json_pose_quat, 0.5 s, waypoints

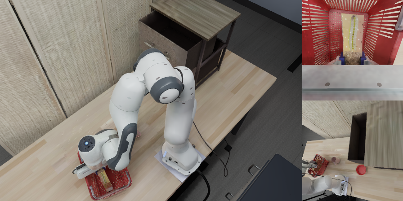R 163 375 118, 0 -2 -100, 24 97 -2, 27. Camera -330 514 1315, 42 -41 -81, -70 -71 0
{"arm": {"position": [0.163, 0.375, 0.118], "rotation": [0.000, 0.123, 0.992, -0.012], "gripper": 0.027}}

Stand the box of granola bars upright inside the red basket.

{"arm": {"position": [0.161, 0.386, 0.113], "rotation": [0.002, 0.120, 0.993, 0.001], "gripper": 0.024}}
